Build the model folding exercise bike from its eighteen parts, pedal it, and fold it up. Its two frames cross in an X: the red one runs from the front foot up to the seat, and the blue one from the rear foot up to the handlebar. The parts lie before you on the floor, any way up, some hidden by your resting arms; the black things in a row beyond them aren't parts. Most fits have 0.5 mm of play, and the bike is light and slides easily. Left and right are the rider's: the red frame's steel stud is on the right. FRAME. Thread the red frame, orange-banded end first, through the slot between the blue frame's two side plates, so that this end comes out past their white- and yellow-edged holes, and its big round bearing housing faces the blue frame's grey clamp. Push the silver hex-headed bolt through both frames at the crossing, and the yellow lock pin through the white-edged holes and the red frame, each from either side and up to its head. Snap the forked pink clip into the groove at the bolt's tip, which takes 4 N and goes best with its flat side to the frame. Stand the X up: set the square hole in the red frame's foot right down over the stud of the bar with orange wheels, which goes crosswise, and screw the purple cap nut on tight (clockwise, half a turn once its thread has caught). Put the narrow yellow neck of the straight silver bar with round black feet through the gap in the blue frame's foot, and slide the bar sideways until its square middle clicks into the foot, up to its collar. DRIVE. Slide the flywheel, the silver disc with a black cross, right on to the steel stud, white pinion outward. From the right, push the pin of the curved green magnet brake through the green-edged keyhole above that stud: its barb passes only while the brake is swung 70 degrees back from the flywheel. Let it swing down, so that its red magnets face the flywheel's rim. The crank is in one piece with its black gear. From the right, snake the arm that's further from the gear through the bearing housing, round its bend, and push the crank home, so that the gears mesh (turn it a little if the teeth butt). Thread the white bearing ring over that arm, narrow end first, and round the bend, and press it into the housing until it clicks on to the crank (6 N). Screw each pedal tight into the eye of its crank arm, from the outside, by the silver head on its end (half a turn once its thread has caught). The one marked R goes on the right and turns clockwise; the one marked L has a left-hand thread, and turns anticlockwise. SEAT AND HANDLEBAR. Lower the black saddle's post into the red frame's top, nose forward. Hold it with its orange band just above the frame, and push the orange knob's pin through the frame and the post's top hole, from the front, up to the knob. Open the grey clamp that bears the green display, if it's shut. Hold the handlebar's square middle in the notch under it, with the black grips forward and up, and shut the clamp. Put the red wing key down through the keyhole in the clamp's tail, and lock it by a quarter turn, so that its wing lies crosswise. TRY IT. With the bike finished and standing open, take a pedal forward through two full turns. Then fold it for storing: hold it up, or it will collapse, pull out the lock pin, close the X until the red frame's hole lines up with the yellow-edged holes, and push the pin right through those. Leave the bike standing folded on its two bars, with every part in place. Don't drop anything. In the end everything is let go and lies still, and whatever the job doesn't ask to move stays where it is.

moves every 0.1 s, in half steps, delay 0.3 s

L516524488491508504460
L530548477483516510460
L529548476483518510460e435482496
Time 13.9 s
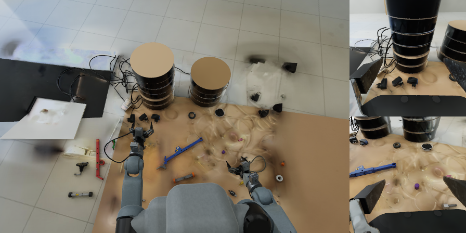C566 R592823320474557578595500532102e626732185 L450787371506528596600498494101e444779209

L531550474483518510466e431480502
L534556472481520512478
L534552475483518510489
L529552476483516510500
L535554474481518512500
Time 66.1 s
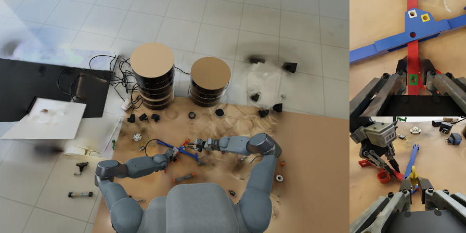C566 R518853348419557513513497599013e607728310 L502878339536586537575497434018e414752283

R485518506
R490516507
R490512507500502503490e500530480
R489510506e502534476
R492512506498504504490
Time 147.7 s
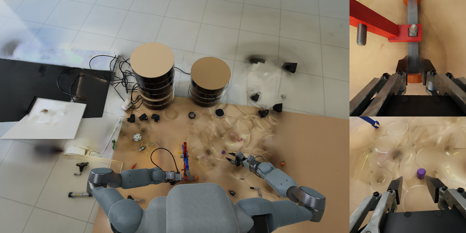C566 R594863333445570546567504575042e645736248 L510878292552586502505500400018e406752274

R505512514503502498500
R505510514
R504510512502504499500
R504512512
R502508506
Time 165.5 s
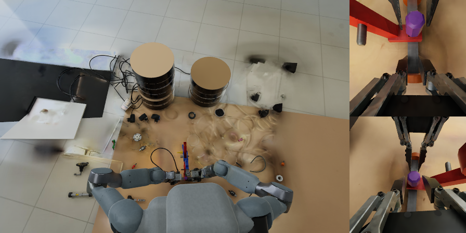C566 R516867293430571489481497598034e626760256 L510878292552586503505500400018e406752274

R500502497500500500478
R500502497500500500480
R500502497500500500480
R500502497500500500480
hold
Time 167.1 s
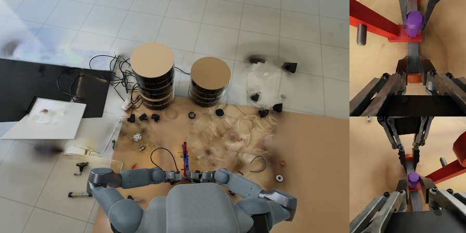C566 R516867293429570508508496600022e628759246 L510878293552586503505500400018e406752274

R500502497497536500490
R500502497499536498490
R500502497499534498490
R501502494497534500490
R501502494498520501514e482508459
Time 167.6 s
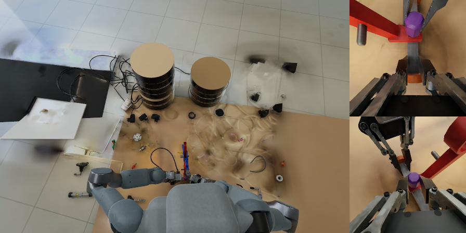C566 R516867294435570531539496592022e628760234 L510878292552586503505500400018e406752274

R499502496498506501514e490504477
R500502497497502500511
hold
hold
R498496504
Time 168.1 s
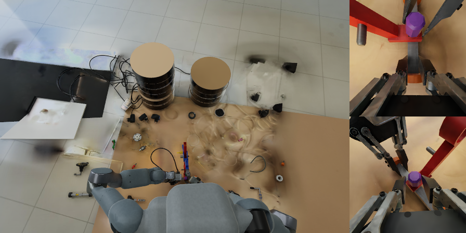C566 R516868293442570541556497583032e624762225 L510878292552586502505499400018e406752274

R498496504
R524466485501498502500
R549434466501496502500
R545446476500480500500
R518468497500466500500
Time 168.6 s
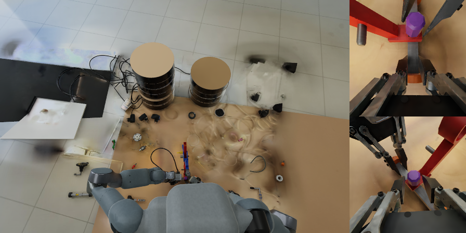C566 R517867293442571541556497583033e625761225 L510878292552586502505500400018e406752274

R510482520503462498500
R507490520502462499500
R509494518502462499500
R516496521502462499500
R513496520500462497500
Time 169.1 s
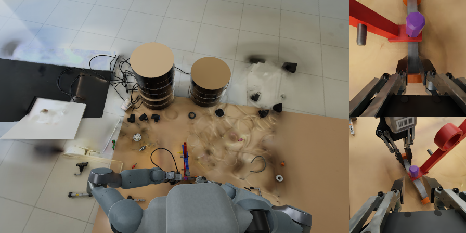C566 R524858289434571526534497594033e636750231 L510878292552586502505500400018e406752274

R514498522502462496500
R510496520502462499500
R509498518502462499500
R496510515502476499500
R487518510502490499500
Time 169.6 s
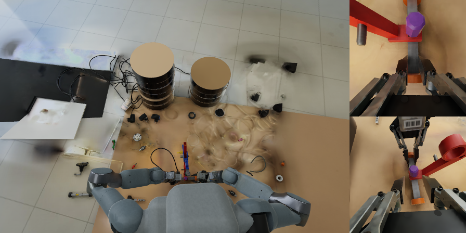C566 R526857291430571501499497600033e636750244 L510878292552586502505500400018e406752274

R485520496
R489514498499496498500
R490512500
R491512502500496500500e484516499
R492514499
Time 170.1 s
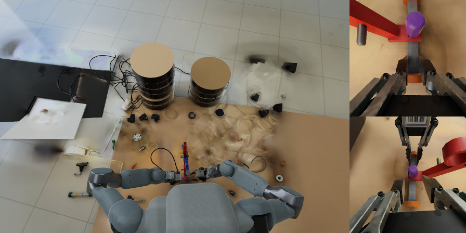C566 R524860293431572491484497599033e632754250 L510878292552586502505500400018e406752274

R491512502
R493508500500498500500
R497504500
hold
hold
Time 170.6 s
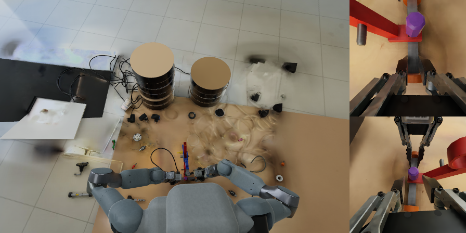C566 R521862293431572489482497598033e629757251 L510878292552586502505500400018e406752274

hold
R492508499503500498500
R485514496506502498500
R481514494
R484512492503500500500
R489512498504502499500
R493510498
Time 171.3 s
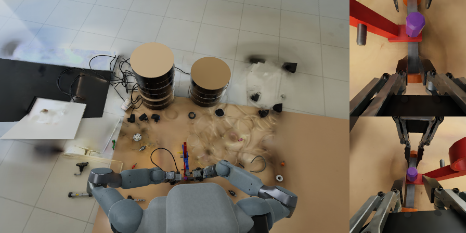C566 R520864293432573491481495598033e628759251 L510878292552586502505500400018e406752274

R492510493
R490512497
R493510498
R497508500
R500504500
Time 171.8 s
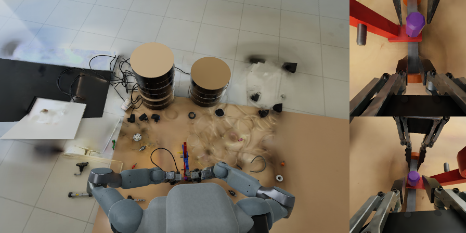C566 R517867292432573493482493598033e626760250 L510878292552586502505500400018e406752274

hold
R500500500502500499467
R500500500502500499467
R497498500500500500478
R499500498500500500480
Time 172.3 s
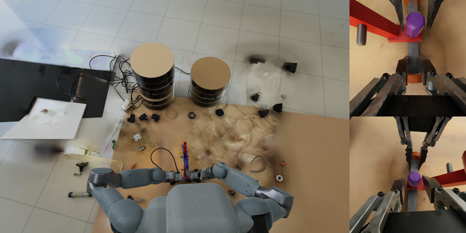C566 R516868292432573493482493598028e625761250 L510878292552586502505500400018e406752274

R499500498500500500480
R499500498500500500480
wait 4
R500500500498516501490
R498500501500530500490
R500500497500536500490
R499498496498536501490
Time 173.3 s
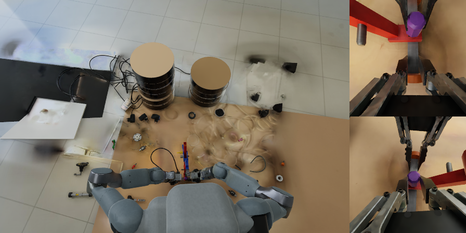C566 R516868293432574495484492598022e626761249 L510878292552586503505500400018e406752274

R499498496498536501490
R499500496500534500490
R500500497500534500490
R499498498498536501490
R500498497498536501490
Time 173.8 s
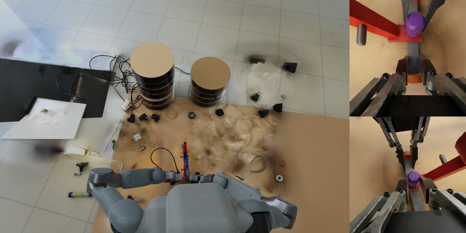C566 R516868293434574516515492598022e627761238 L510878292552586503505500400018e406752274

R500500497498536501490
R499500498498536501490
R499500498498536501490
R500498497500522500514
R500498497500506500514e489502478
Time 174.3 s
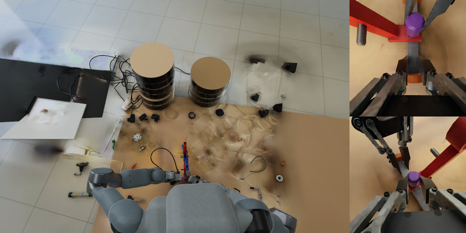C566 R516868294443573536546492588022e624762226 L510878292552586502505500400018e406752274

R500498500498500501511
R502500503
R504500505
hold
hold
